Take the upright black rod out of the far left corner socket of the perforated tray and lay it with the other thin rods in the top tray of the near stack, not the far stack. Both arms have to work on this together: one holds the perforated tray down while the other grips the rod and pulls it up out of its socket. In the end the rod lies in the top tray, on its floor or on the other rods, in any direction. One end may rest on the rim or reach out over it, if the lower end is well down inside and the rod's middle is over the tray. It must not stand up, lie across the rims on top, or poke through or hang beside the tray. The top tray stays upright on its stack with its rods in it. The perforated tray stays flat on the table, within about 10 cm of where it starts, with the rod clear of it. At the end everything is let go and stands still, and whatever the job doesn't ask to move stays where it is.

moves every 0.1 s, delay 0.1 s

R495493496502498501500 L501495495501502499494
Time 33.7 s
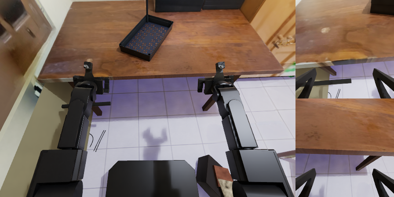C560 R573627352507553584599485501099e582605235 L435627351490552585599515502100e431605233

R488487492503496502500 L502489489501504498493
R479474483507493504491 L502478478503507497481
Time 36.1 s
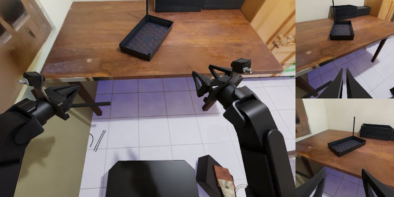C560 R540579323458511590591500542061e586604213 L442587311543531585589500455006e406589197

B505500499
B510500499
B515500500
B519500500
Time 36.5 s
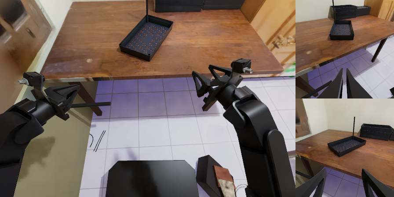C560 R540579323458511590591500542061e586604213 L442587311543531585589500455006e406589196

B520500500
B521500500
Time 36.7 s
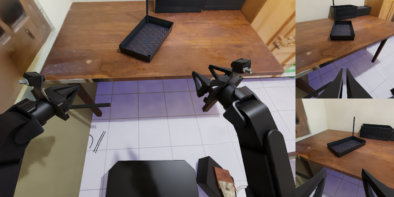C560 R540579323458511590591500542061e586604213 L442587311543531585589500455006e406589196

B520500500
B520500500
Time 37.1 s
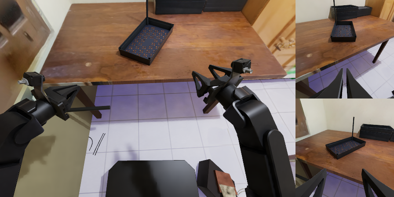C560 R540579323458511590591500542061e586604213 L442587311543531585589500455006e406589196

B520500500
B521500500
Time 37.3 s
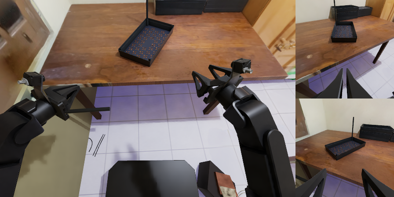C560 R540579323458511590591500542061e586604213 L442587311543531585589500455006e406589196

B521500500
B521500500
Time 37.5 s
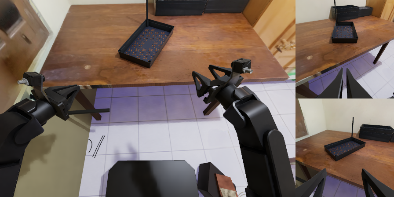C560 R540579323458511590591500542061e586604213 L442587311543531585589500455006e406589196

B520500500
B520500500
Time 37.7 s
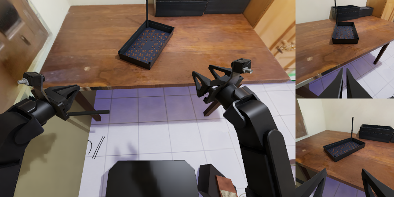C560 R540579323458511590591500542061e586604213 L442587311543531585589500455006e406589196

B520500500
B520500500
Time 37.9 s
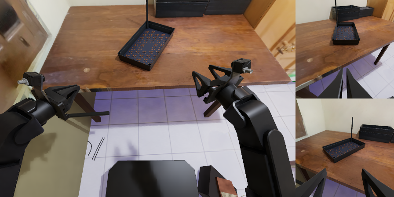C560 R540579323458511590591500542061e586604213 L442587311543531585589500455006e406589196

B520500500
B520500500
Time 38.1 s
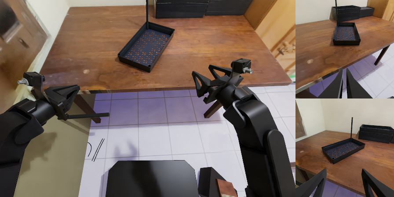C560 R540579323458511590591500542061e586604213 L442587311543531585589500455006e406589196

B520500500
B521500500
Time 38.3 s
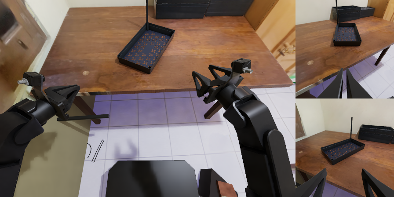C560 R540579323458511590591500542061e586604213 L442587311543531585589500455006e406589196

B521500500
B521500500
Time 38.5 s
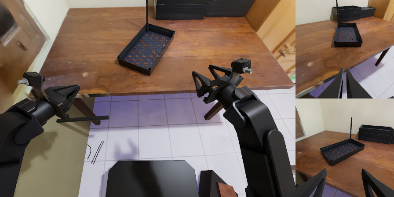C560 R540579323458511590591500542061e586604213 L442587311543531585589500455006e406589196

B521500500
B520500500
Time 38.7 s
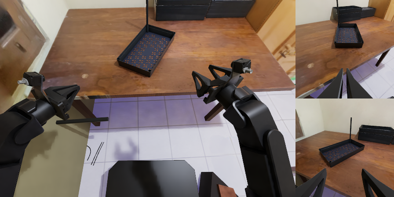C560 R540579323458511590591500542061e586604213 L442587311543531585589500455006e406589196

B520500500
B520500500
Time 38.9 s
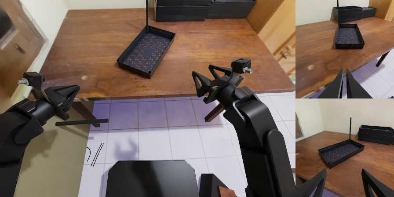C560 R540579323458511590591500542061e586604213 L442587311543531585589500455006e406589196

B520500500
B520500500
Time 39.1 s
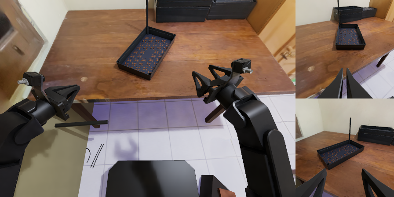C560 R540579323458511590591500542061e586604213 L442587311543531585589500455006e406589196

B520500500
B520500500
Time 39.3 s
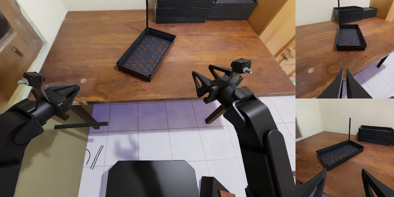C560 R540579323458511590591500542061e586604213 L442587311543531585589500455006e406589196

B520500500
B520500500
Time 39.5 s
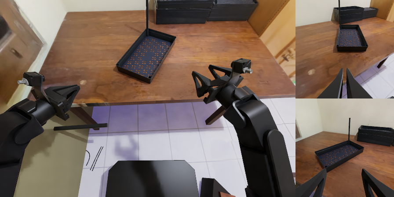C560 R540579323458511590591500542061e586604213 L442587311543531585589500455006e406589196

B521500500
B521500500
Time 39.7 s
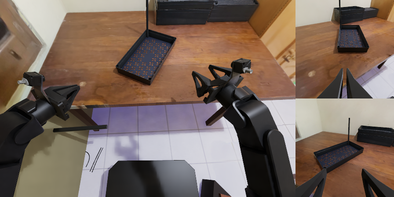C560 R540579323458511590591500542061e586604213 L442587311543531585589500455006e406589196

B521500500
B520500500
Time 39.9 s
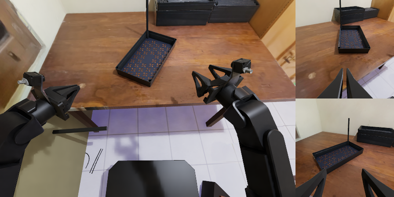C560 R540579323458511590591500542061e586604213 L442587311543531585589500455006e406589196

B520500500
B520500500
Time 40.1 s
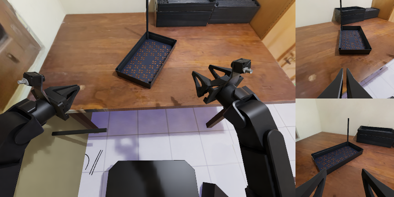C560 R540579323458511590591500542061e586604213 L442587311543531585589500455006e406589196

B520500500
B520500500
